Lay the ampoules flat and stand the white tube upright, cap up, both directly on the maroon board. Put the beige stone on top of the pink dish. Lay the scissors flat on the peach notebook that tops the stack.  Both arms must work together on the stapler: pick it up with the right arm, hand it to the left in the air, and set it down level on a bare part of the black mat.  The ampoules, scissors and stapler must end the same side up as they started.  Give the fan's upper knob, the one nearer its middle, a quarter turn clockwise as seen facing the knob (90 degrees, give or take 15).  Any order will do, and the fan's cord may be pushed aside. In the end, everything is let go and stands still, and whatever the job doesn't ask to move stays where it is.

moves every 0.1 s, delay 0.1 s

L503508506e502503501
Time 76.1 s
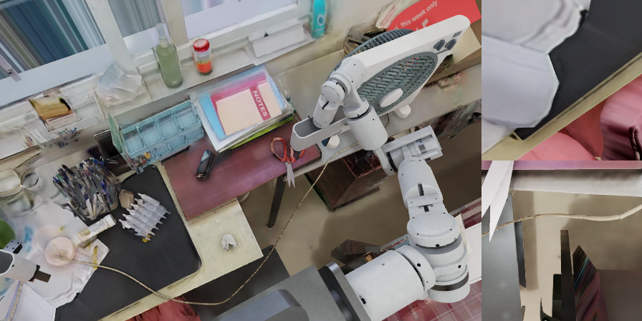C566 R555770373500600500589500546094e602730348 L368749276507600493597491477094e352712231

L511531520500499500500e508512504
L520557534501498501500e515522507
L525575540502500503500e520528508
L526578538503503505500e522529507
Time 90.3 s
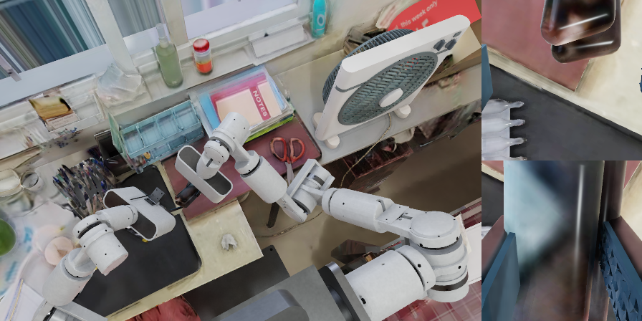C566 R466766339473596506575525438028e537731316 L454756326533585541580498440058e394732253

L512500504e507495507
L503500501
hold
hold
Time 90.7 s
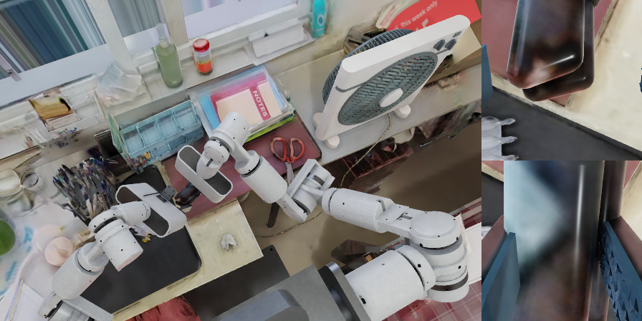C566 R466766339473596506575525438028e537731316 L459756327532586540579500438058e398730257

hold
L501504502
L502507504
L503507504
L503507503
L502507502
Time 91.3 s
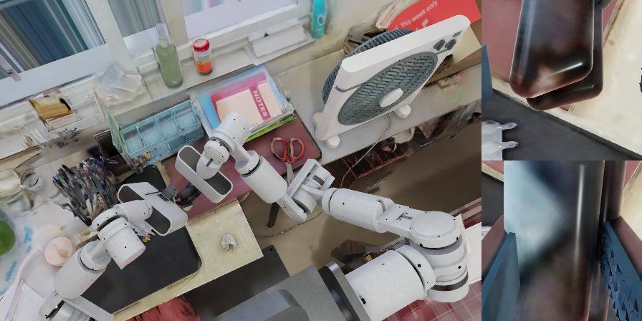C566 R466766339473596506575525438028e537731316 L459758329531586541579500439058e398730256

L502506502
L502505502
L502504502
L501504502
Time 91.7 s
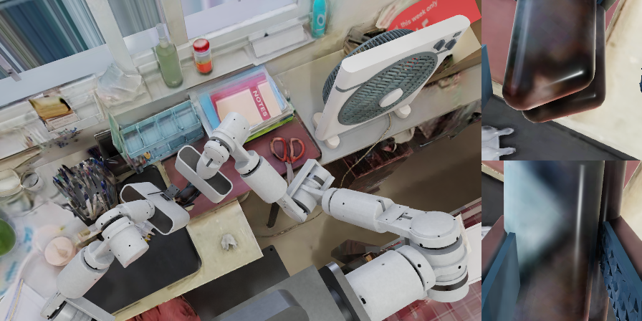C566 R466766339473596506575525438028e537731316 L460761330531586541579500439058e399731256

L501504502e506506497
L501504501e506506497
L502503501
L501502501
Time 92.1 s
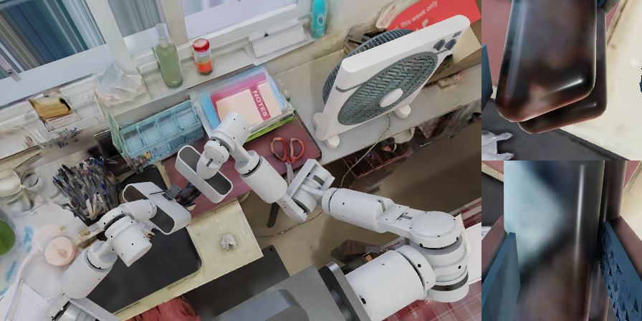C566 R466766339473596506575525438028e537731316 L460762331531586541579500439058e400733255

L501503501
L501503501
L501502501
L501502501
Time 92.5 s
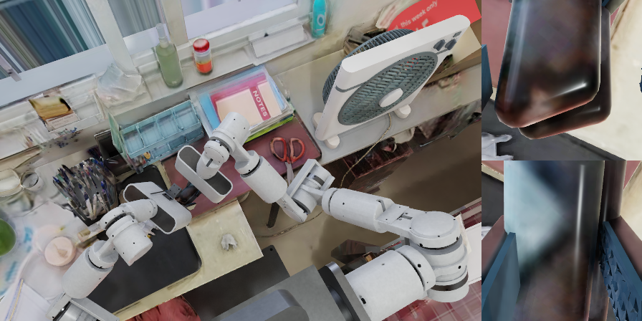C566 R466766339473596506575525438028e537731316 L461763331531586541579500439058e401733255

L501502501
L501502501
L501502501
L501502501
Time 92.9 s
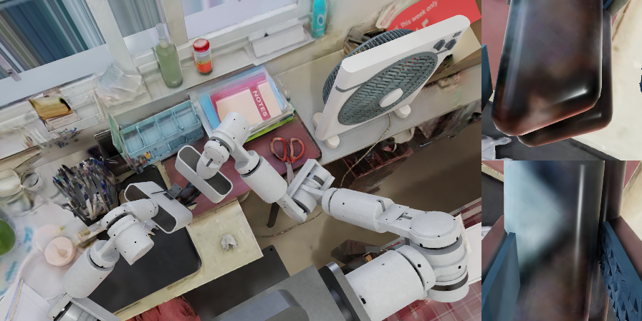C566 R466766339473596506575525438028e537731316 L461764332531586541579500439058e401733255

L501502500
L501502501
L500502501
L500501500500501500491
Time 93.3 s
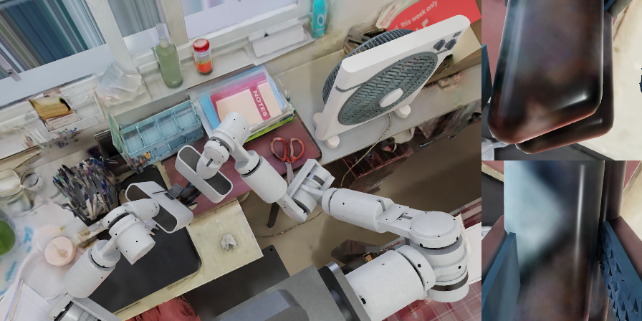C566 R466766339473596506575525438028e537731316 L461765332531586541579500439058e401733255

L500501500500501500491
L500501500500500500482
L500500500500500500482
L500500500501500500482
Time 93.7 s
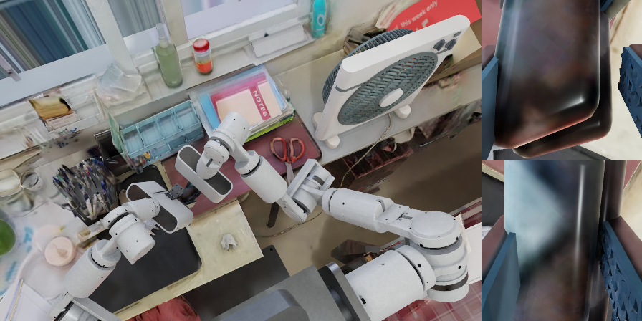C566 R466766339473596506575525438028e537731316 L462765332532586540578500438037e401734255

L500500500500500500482
L500500500500500500482
L501500500500500500491
L500500500500500500491
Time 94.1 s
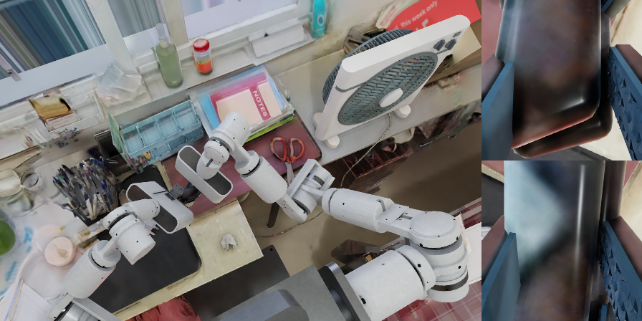C566 R466767339473596506575524438028e537731316 L462765332532586541578500438030e401734255

L500500500500500500491
hold
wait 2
R500500500500500500531
R501500500500500500531
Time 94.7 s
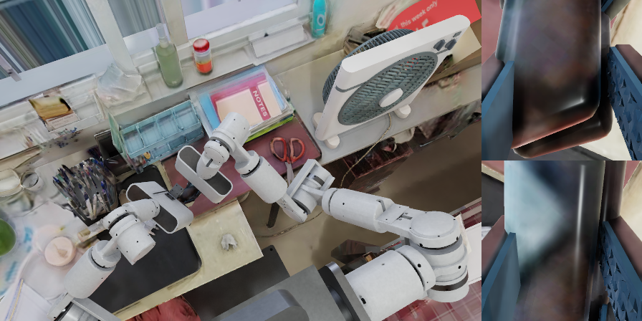C566 R466767339473596506575524438032e537731316 L462765332532586541578501438030e401734255

R500500500500500500523
R500500500500500500510
hold
hold
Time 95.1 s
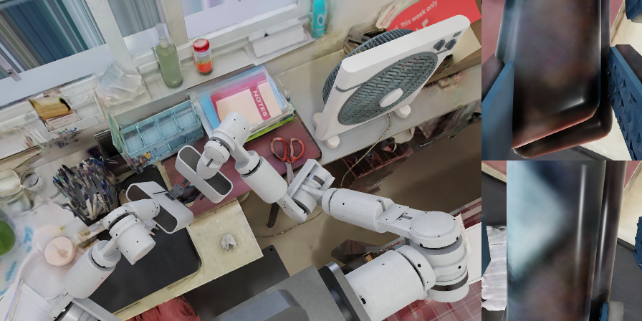C566 R466766339473596506575525438058e537731316 L462765332532586541578501438030e401734255

hold
R501494500
R502488500
R502486500
R501486500e502489516
R501486500e503488519
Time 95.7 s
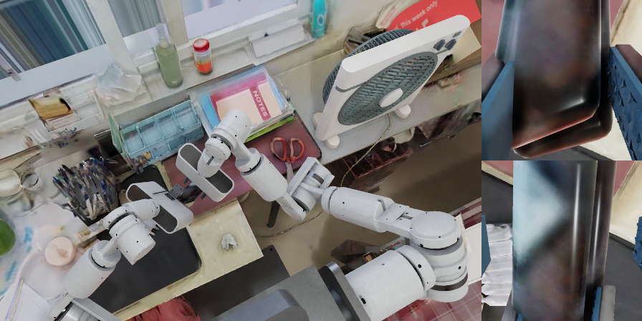C566 R467762338473596506574524438058e537729318 L462765332532586541578501438030e401734255

R502485501
R502486500
R502486500
R501492500e502492510
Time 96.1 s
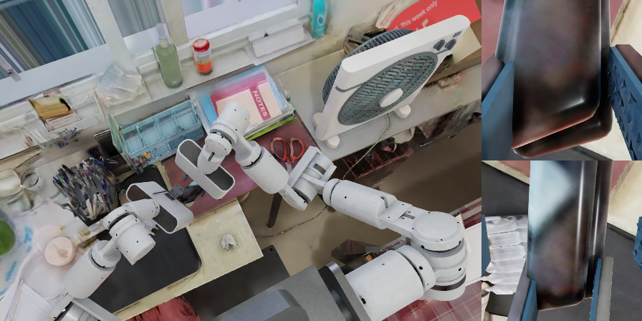C566 R468757339474596506575524438058e537725322 L462765332532586541578501438030e401734255

Re503495509
hold
hold
hold
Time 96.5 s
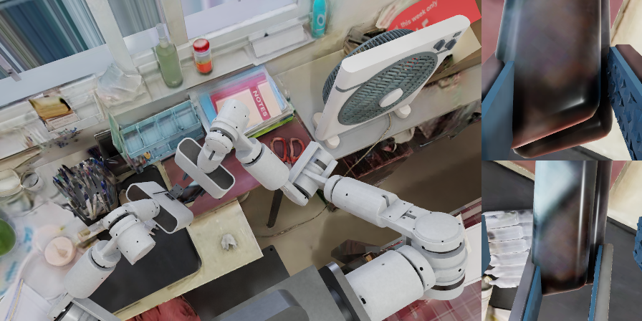C566 R468755338473596506574524438058e538723325 L462765332532586541578501438030e401734254

L499503498500501500490e497501498
L495510493500504500490e491504493
L490519487499509500490e482507487
L486527481498512500490e475509482
L483532474499514499490e468511475
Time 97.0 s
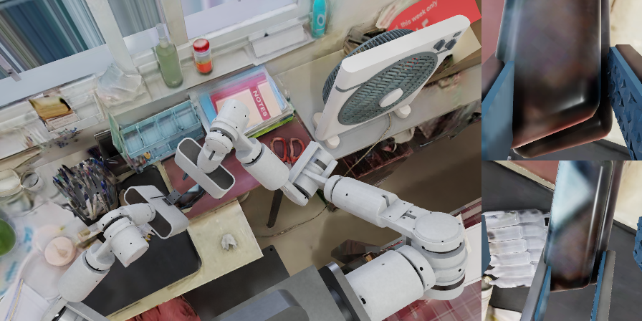C566 R468755338473596506574524438058e538723325 L459771328535586536572500430030e395736251

L480534468499515498490e463511469
L478534463500516497490e461508465
L477531461501516497490e461505463
L477527460501515496490e463501462
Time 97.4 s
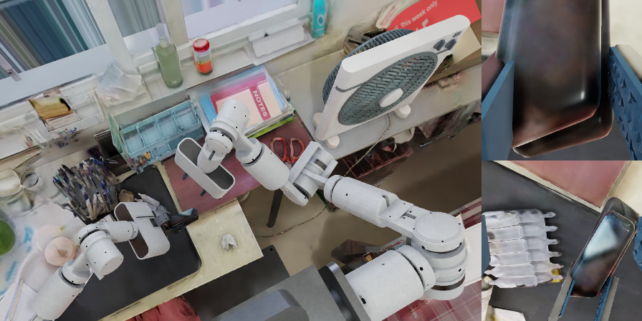C566 R468755338473596506574524438058e538723325 L450785314545585527553499415030e380739238

L477523459501513496490e465498462
L479517462502511496490e469496463
L482513468502509496490e474494468
L485509473502507497490e478493472
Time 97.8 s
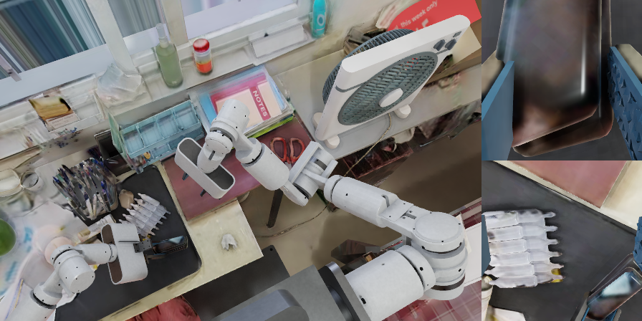C566 R468755338473596506574524438058e538723325 L441794298555581519534499406030e366739224

L489505480502504498490e484494479
L493502489501502498490e491496487
L497501496e496498495
hold
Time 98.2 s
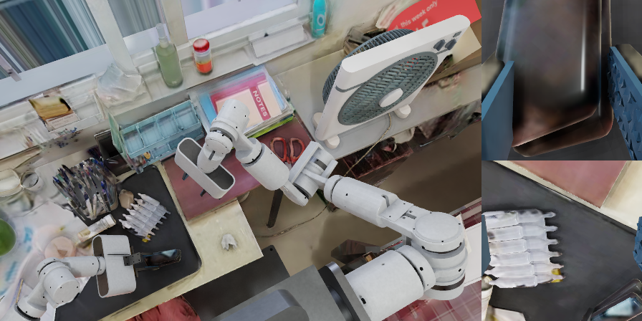C566 R468755338473596506574524438058e538723325 L436796291559579518529500404030e359737216

hold
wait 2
L500506500
L500512500
L500513499
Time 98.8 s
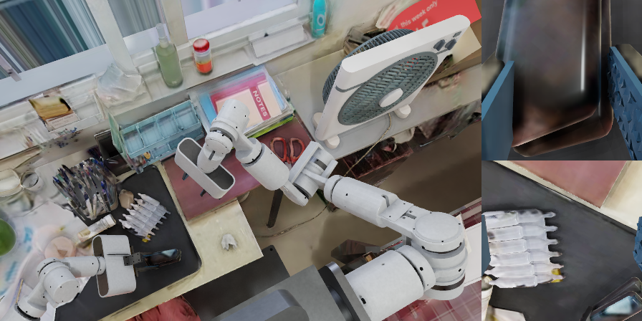C566 R468755338473596506574524438058e538723325 L436797291559579518529500404030e360737215

L500509500e512514495
L501506500e513515495
L501506499
L500503499500500500523
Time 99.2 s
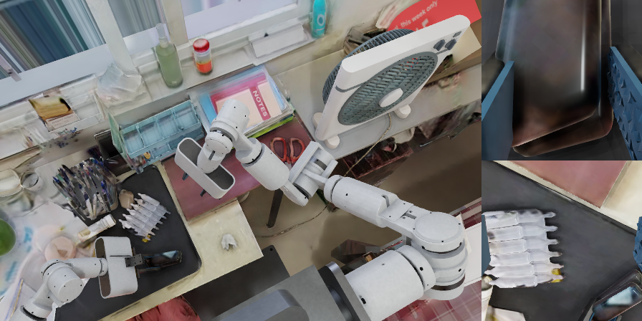C566 R468755338473596506574524438058e538723325 L436801291559579518529500404030e363741214

L499501500500500500523
L500500500500500500516
hold
hold
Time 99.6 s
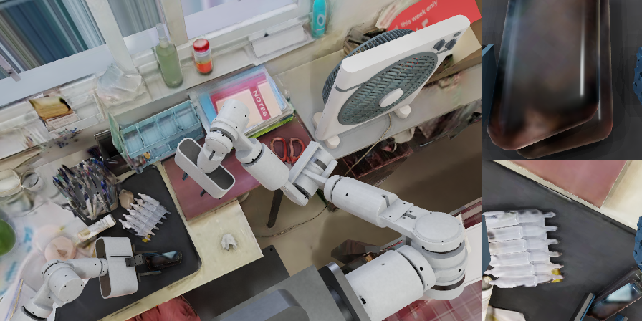C566 R468755338473596506574524438058e538723325 L436802291559579518529500404052e363741214

hold
hold
L500494500500500500540
L500489500500500500540
L500486500500500500530
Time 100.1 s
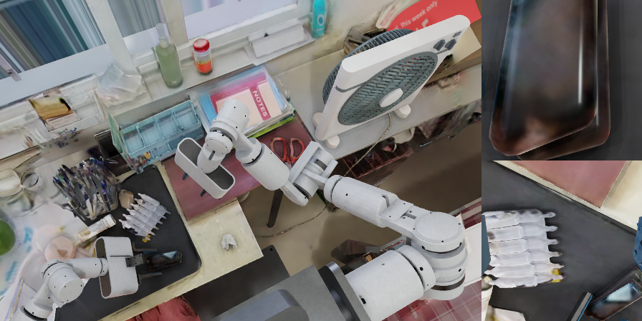C566 R468755338473596506574524438058e538723325 L437800291559579518529500404070e363741214

L500486500500500500517e502501501
L499487500e503502501
L501486500
L500486500
